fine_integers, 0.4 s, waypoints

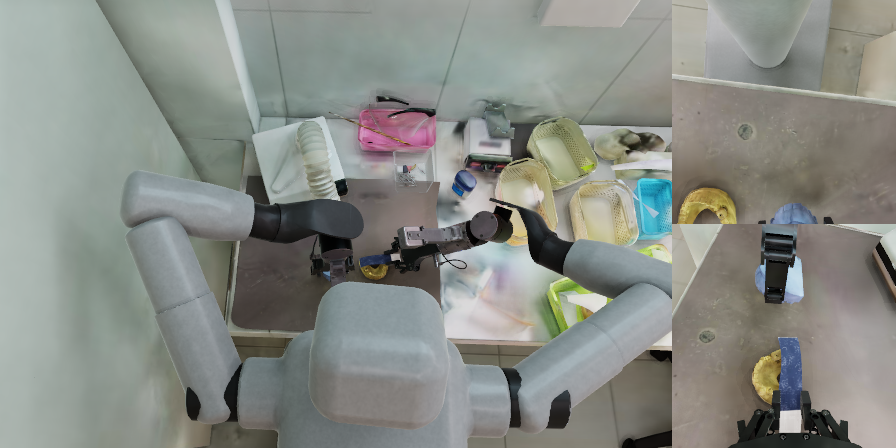R 319 -67 49, -6 75 -66, 98 15 8, 19. L 278 69 76, -1 4 -100, -15 99 4, 56. Camera -31 46 1202, 35 1 -94, 2 -100 -1
31903,-6654,4929,-15491,-18792,-7877,1916,27809,6940,7557,2311,-31276,-562,5572

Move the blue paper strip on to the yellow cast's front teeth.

31905,-6553,4711,-15462,-18735,-7935,1508,27821,6940,7559,2308,-31270,-559,1460
